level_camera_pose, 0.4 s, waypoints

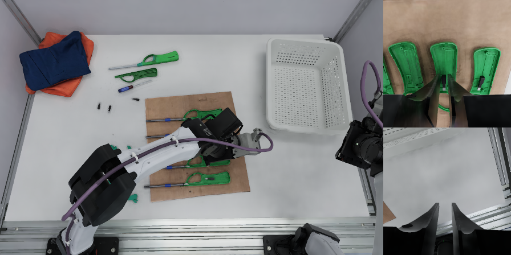R 407 685 221, 19 87 45, 92 -1 -39, 20. L 85 831 254, 43 90 4, 7 1 -100, 6. Camera 870, 1 92 39, 100 -1 0
R602671305519587545592499461020 L521708313543590504507501400006

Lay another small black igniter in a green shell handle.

R602671305519587546592500462018 L520710313543590502506500400021
